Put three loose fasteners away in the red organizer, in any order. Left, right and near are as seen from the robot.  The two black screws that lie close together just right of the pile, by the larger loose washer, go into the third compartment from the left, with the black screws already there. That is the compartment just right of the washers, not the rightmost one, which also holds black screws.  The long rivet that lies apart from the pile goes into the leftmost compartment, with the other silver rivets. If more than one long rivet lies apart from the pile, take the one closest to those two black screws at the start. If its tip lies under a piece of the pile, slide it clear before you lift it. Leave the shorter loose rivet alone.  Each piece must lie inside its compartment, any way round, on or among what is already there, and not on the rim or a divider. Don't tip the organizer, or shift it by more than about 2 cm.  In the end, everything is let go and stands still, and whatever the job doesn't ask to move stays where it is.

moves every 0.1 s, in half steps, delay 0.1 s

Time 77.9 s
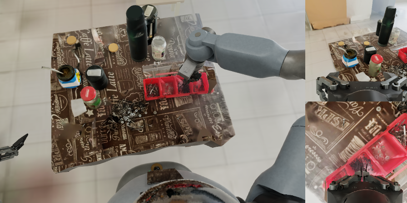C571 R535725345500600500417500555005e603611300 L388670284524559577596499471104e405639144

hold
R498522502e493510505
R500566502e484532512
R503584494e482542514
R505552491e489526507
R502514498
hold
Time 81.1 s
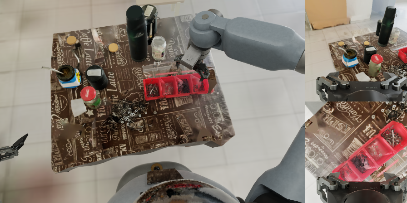C571 R535706345499600500417499556102e605601297 L388670284524559577596499471104e405639144

hold
hold
hold
hold
hold
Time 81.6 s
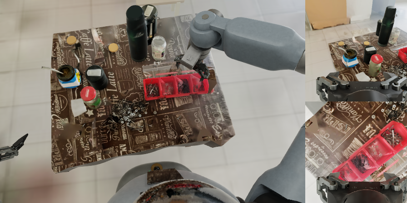C571 R535706345499600500417500556102e605601297 L388670284524559577596499471104e405639144

hold
hold
hold
hold
hold
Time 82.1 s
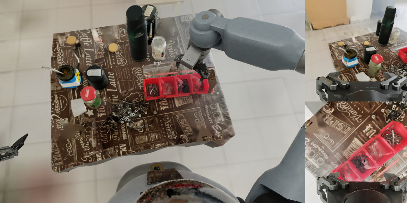C571 R535706345499600500417500556102e605601297 L388670284524559577596499471104e405639144

done
